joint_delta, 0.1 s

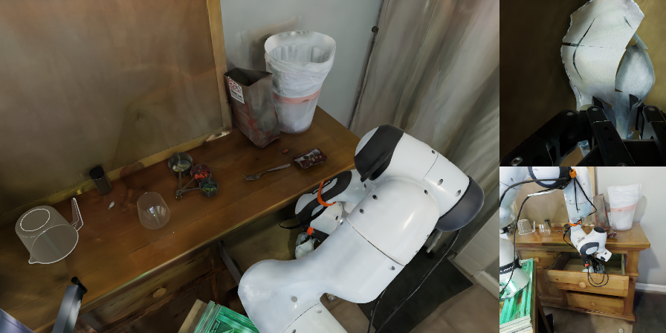R joints -28 48 25 -131 -20 172 18, 474 80 -191, -2 29 -96, 15 95 28, 29. Camera -198 -13 860, 62 30 -73, 42 -91 -1

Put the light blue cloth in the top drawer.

R503521495504493528492471
